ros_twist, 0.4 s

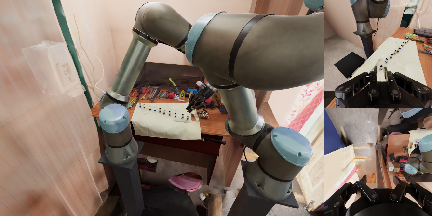R 374 -376 432, 46 0 -89, 2 100 1, 88. L 348 33 71, -39 60 -70, 84 54 0, 25. Camera -434 2 600, 80 20 -56, 24 -97 -1

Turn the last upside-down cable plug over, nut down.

right_twist: {linear: {x: 0.000, y: 0.000, z: 0.000}, angular: {x: 0.00, y: 0.00, z: 0.00}}
right_gripper: {position: 0.088}
left_twist: {linear: {x: -0.003, y: -0.021, z: -0.003}, angular: {x: 0.00, y: -0.03, z: -0.02}}
left_gripper: {position: 0.024}
